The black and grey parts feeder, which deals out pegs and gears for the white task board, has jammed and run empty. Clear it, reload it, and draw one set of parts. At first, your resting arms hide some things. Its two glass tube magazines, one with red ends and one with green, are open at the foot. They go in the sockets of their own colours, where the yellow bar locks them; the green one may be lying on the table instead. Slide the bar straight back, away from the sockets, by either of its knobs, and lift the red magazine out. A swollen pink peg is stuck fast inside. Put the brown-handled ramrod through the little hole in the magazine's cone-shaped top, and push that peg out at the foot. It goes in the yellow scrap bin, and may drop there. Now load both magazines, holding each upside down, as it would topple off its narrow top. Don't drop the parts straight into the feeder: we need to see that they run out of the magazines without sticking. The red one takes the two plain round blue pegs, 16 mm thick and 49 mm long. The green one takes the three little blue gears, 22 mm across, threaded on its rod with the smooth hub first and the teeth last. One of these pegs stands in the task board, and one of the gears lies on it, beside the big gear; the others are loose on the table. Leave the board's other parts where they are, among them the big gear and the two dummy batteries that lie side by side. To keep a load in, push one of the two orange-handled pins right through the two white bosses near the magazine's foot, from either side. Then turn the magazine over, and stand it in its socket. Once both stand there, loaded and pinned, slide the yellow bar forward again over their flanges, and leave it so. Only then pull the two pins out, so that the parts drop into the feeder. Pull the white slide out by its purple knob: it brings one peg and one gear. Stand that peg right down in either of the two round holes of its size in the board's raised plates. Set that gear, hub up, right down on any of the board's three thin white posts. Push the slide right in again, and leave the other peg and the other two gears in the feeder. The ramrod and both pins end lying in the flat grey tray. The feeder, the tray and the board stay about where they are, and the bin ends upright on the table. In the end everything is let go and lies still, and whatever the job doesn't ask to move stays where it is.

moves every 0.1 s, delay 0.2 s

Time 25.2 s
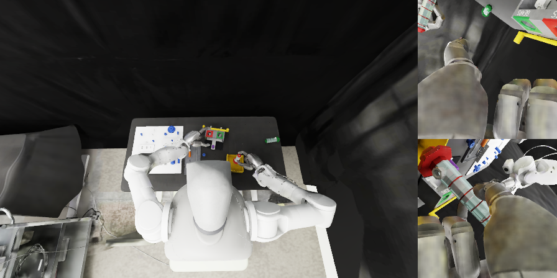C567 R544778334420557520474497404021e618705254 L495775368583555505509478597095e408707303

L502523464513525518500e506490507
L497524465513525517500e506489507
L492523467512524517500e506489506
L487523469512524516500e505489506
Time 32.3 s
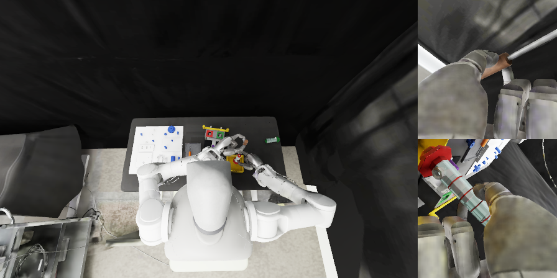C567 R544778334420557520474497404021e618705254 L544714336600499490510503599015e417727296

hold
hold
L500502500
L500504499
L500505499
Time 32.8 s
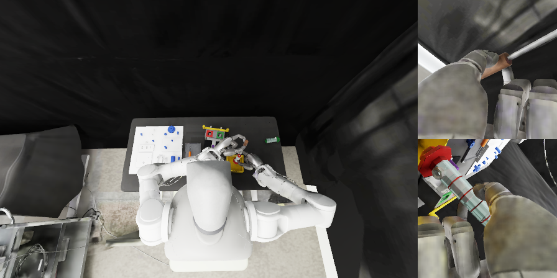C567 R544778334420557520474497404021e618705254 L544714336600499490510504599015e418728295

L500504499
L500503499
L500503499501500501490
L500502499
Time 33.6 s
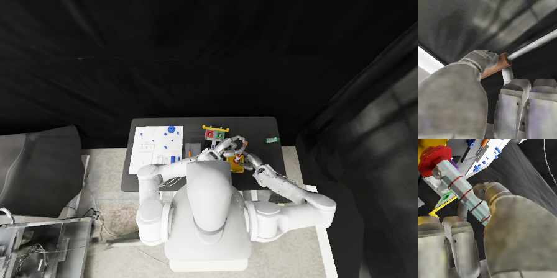C567 R544778334420557520474497404021e618705254 L544717335600500490510504599015e417729294

L500504499
L500503500
L500503500
L500503500
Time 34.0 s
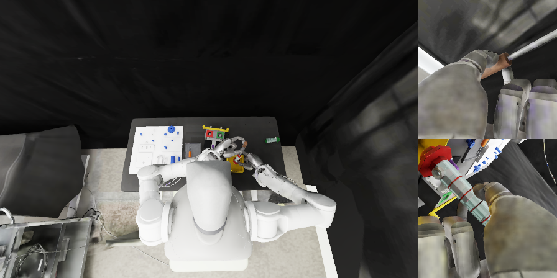C567 R544778334420557520474497404021e618705254 L544719335600500490510504599015e417729294

L500503500
hold
hold
hold
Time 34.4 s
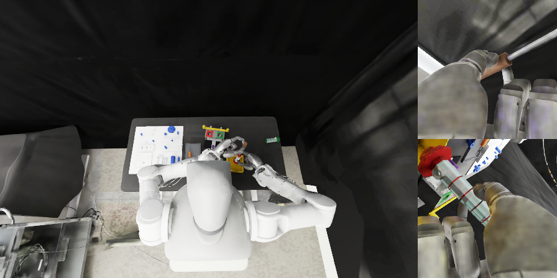C567 R544778334420557520474497404021e618705254 L544720335600500490510504599015e418730294

hold
L500505500
L500510500
L500513499
L501512499
L501512500
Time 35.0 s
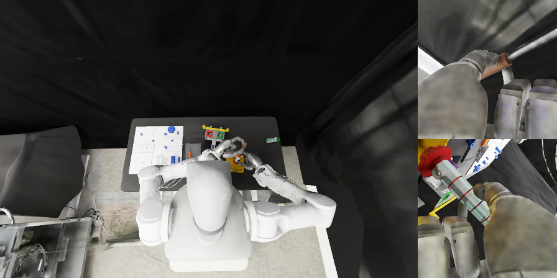C567 R544778334420557520474497404021e618705254 L544723335600500490510503599015e418731293

L500512500
L500513499
L500513499
L500512499
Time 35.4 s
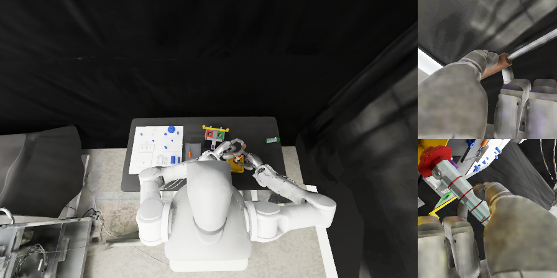C567 R544778334420557520474497404021e618705254 L544728335600500490510503599015e418732291

L500512499
L500513500
L500513500
L501512499
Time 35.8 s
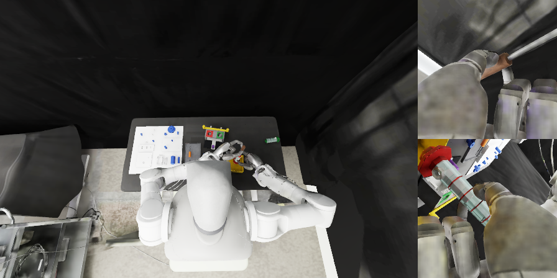C567 R544778334420557520474497404021e618705254 L544734335600500490510503599015e419734290

L501513499
L500513499
L500513499
L500513500
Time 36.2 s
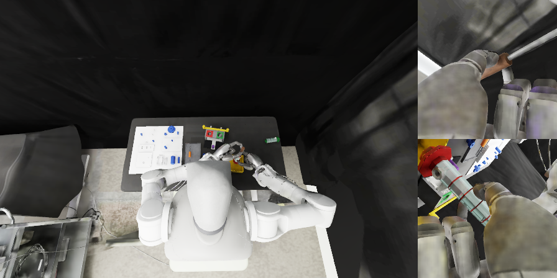C567 R544778334420557520474497404021e618705254 L544739335600500490510503599015e420736289

L500513500
L500513499
L500513499
L501513499
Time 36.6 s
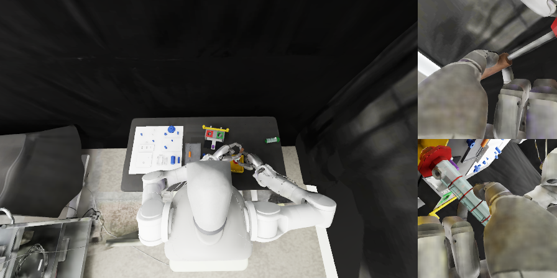C567 R544778334420557520474496404021e618705254 L544744335600500490510503599015e421737287

L501513499
L500513500
L500513500
L500507499
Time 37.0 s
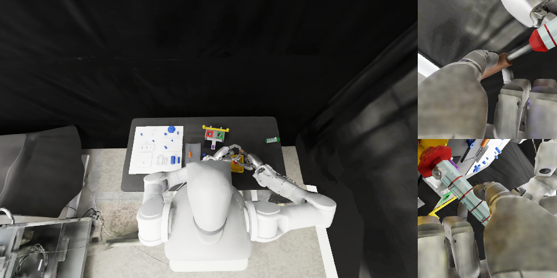C567 R544778334420557520474497404021e618705254 L544750335600500491509503600015e423739286

hold
L500494500
L500489500
L500486501
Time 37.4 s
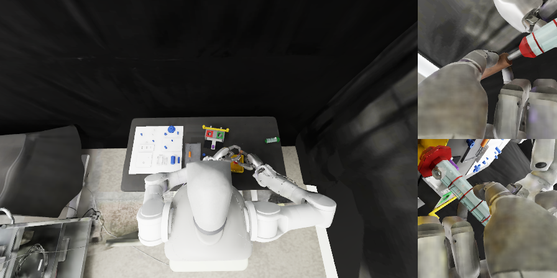C567 R544778334420557520474497404021e618705254 L544752334600500490510503599015e424739286

L500486501
L500486501
L500486501
L500490501
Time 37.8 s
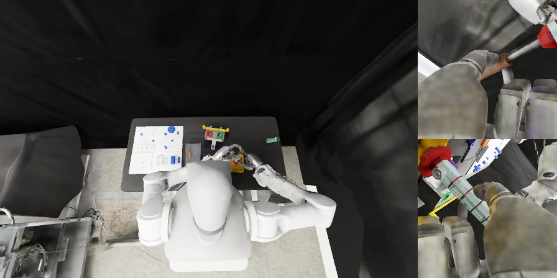C567 R544778334420557520474497404021e618705254 L544746334600500490510503599015e422738287

L499490501
L499487500
L500486501
L500486501
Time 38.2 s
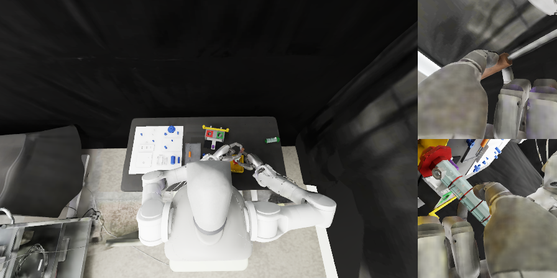C567 R544778334420557520474497404021e618705254 L544741334600500490510503599015e421736288

L499486501
L499486501
L500490501
L500490501
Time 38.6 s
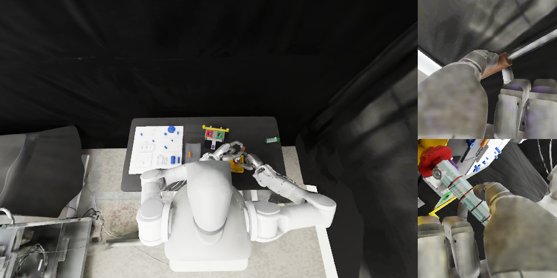C567 R544778334420557520474497404021e618705254 L544735334600500490510503599015e420735290

L500487501
L499486501
L499486501
L500486501
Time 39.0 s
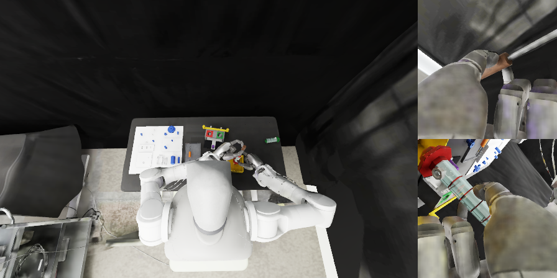C567 R544778334420557520474497404021e618705254 L544730334600500490510503599015e419733291

L500486501
L499490501
L499490501
L500487501
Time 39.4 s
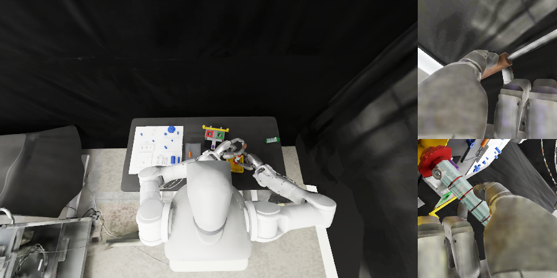C567 R544778334420557520474497404021e618705254 L544724335600500490510503599015e418731292

L500486501
L500486500
L500486500
L500486501
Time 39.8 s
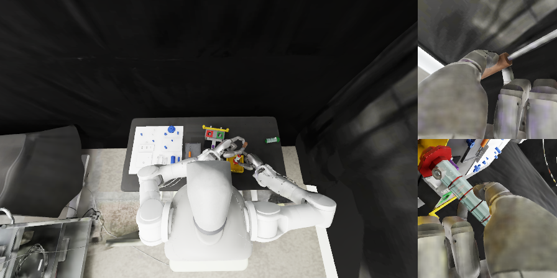C567 R544778334420557520474497404021e618705254 L544719335600500490510503599015e418729294

L500490501
L500496500
hold
hold
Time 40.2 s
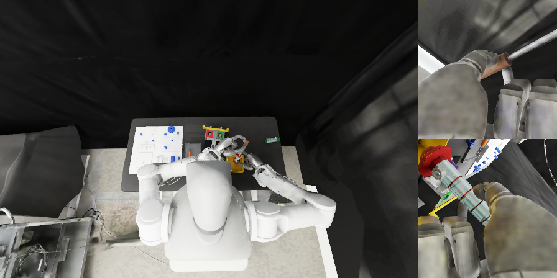C567 R544778334420557520474497404021e618705254 L544714335600500490510503599015e417727295

hold
L493501499506500505490e490490503
L476502495520500513490e470469508
L462502495529500519490e457454506
L466500499524500515490e465461502
L484500502510500506490e485482500
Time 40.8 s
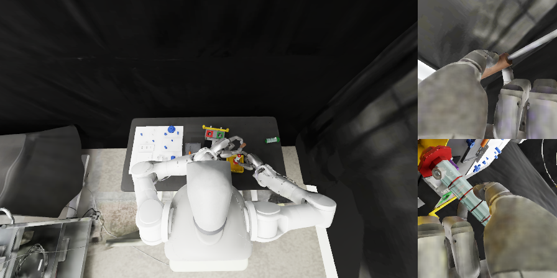C567 R544778334420557520474497404021e618705254 L538715333599515491511485598015e411721297

L497500501
hold
hold
hold
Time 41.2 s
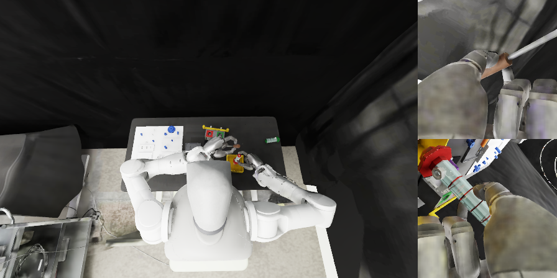C567 R544778334420557520474497404021e618705254 L531715333597525494513472595015e403712298

L500505500502500501490e500499501
L500521501507502505490e502497503
L500541502514504510490e504495505
L496561500521507516490e506493508
L488578496525512520490e506490509
L476592493527518525490e508489510
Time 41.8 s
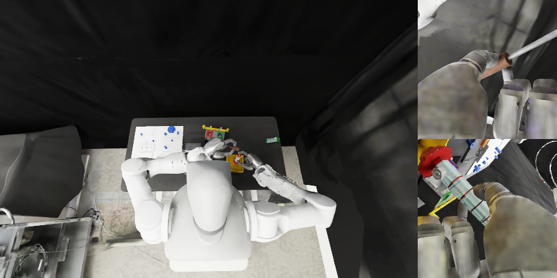C567 R544778334420557520474497404021e618705254 L531729334593537495521459589015e404710299

L460602491528523529490e508488510
L441603491526526531490e508487509
L426595491522528532490e507487508
L416581495518528531490e506487507
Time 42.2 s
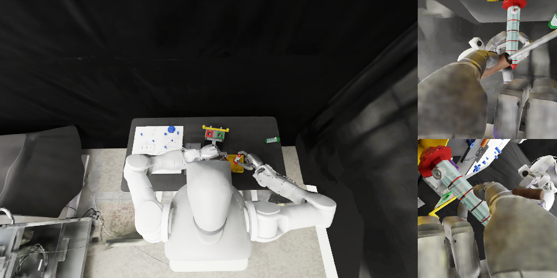C567 R544778334420557520474497404021e618705254 L517770330569572492563446556015e407706303

L416563500514525528490e505489506
L429542504510519523490e503491504
L456521503505511514490e502494503
L484507502502504505490e501498501
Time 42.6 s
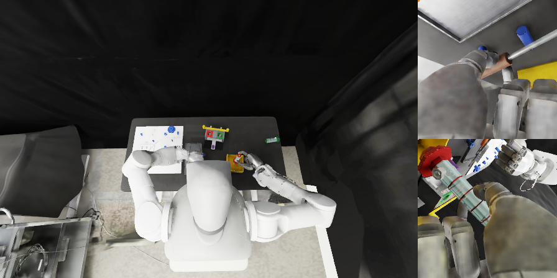C567 R544778334420557520474497404021e618705254 L482802329528596495595473513015e409701306

L498501501
hold
hold
hold
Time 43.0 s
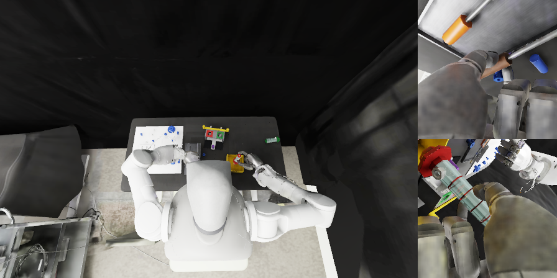C567 R544778334420557520474497404021e618705254 L474806329520598496598481505015e410700306

L500504500499500500490
L500508500
L501509498499501499490
L501508499
L501505499499501500490
L501504499e507500503
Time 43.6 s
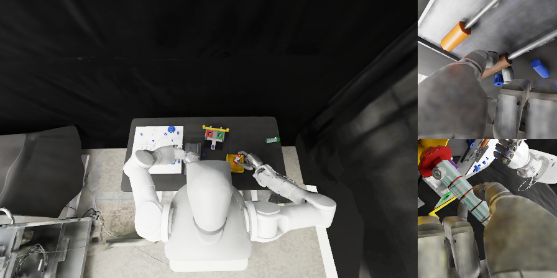C567 R544778334420557520474497404021e618705254 L474809329520598495598480505015e411702306

L500504500e507500503
hold
hold
L501500500500500500515
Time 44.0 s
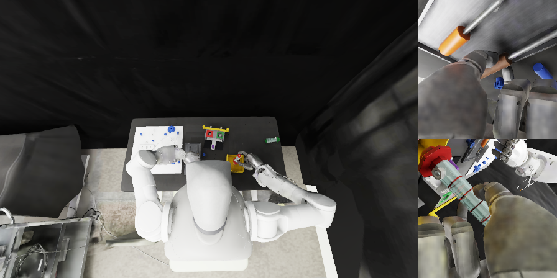C567 R544778334420557520474497404021e618705254 L474811329520598494598480504015e414703307

L501500500500500500515
L500500500500500500512
hold
hold
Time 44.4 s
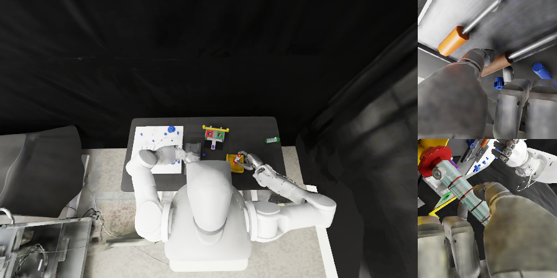C567 R544778334420557520474497404021e618705254 L474811329520598494598480504024e414703307

hold
hold
L500494500
L500488500
L499486501
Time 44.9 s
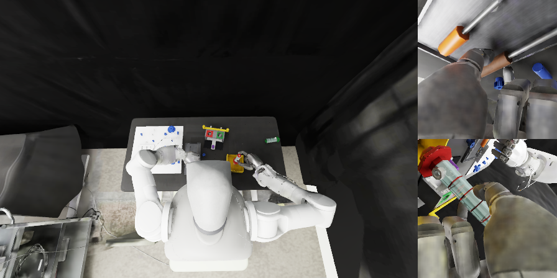C567 R544778334420557520474497404021e618705254 L474810329520598494598480504025e414703307

L499488501
L499494501
hold
hold
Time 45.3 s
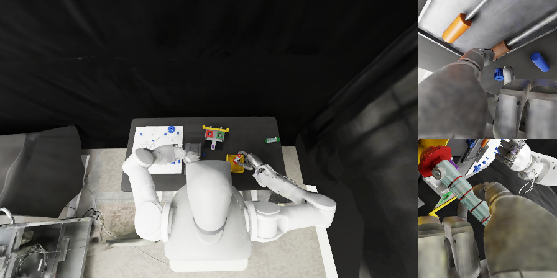C567 R544778334420557520474497404021e618705254 L474806329520598494598480504025e412699307

hold
R499500501499500501490e500500500
R498500504498501502490e499503502
R495499508497503504490e498506503
R492500511496505507490e497510505
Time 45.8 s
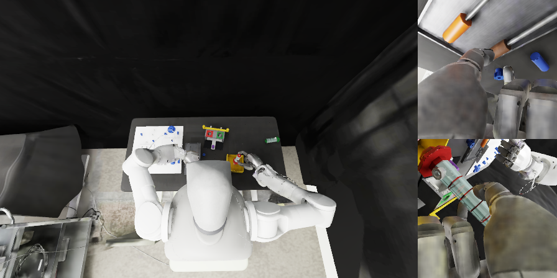C567 R544778334420556519474495404021e618706254 L474805329520598494598480504025e411699307

R489500514494507509490e495513507
R487500517492508511490e494515508
R485500518491508513490e492518509
R482500520490509515490e490521509
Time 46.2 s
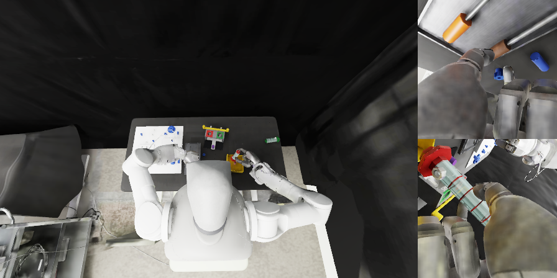C567 R541777340416549523466485407021e617710257 L474805329520598494598480504025e411699307

R480501520488510517490e488523510
R477501520486510520490e486524510
R476500520485510521490e484525509
R474500520484511523490e482526508
